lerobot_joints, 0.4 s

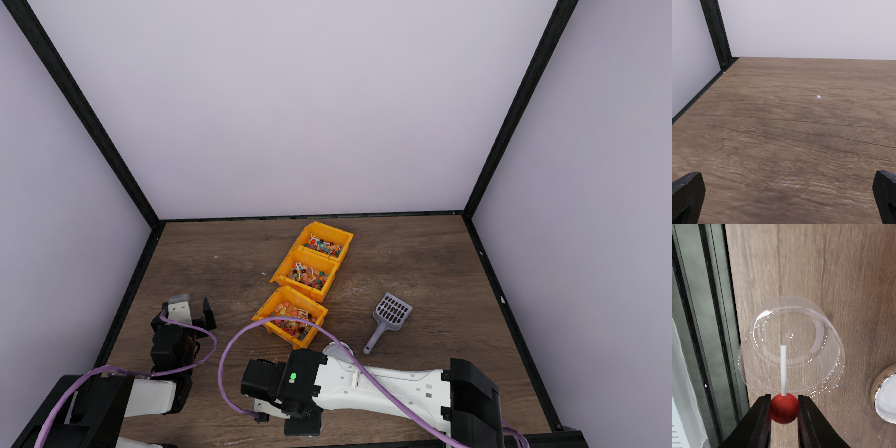R joints 74 102 85 -70 0 -15, 93 17 115, 0 4 -100, 100 -3 0, 13. L joints -4 89 13 62 -16 -2, 361 332 98, 95 21 -23, 20 -98 -5, 88. Camera -55 -30 873, 66 -5 -75, -5 -100 1
{"right_j1.pos": 73.7, "right_j2.pos": 101.6, "right_j3.pos": 84.7, "right_j4.pos": -70.1, "right_j5.pos": -0.1, "right_j6.pos": -14.6, "right_grip.pos": 15, "left_j1.pos": -4.1, "left_j2.pos": 88.8, "left_j3.pos": 12.6, "left_j4.pos": 62.3, "left_j5.pos": -15.7, "left_j6.pos": -1.7, "left_grip.pos": 100}

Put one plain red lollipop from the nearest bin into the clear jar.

{"right_j1.pos": 72.8, "right_j2.pos": 102.0, "right_j3.pos": 75.3, "right_j4.pos": -59.3, "right_j5.pos": 0.0, "right_j6.pos": -15.5, "right_grip.pos": 12, "left_j1.pos": -4.1, "left_j2.pos": 88.8, "left_j3.pos": 12.6, "left_j4.pos": 62.3, "left_j5.pos": -15.7, "left_j6.pos": -1.7, "left_grip.pos": 100}
